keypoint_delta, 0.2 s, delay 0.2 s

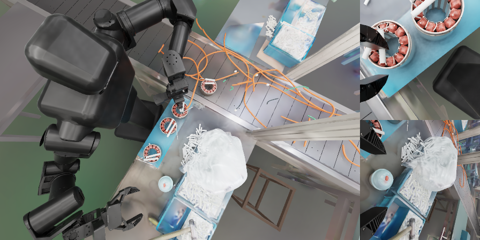R -160 594 -253, 82 56 15, 18 0 -98, 94. L -14 750 252, 0 100 0, -36 0 93, 50. Camera 825, 0 98 18, 100 0 0

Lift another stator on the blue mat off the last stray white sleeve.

L501474500484502541517500458
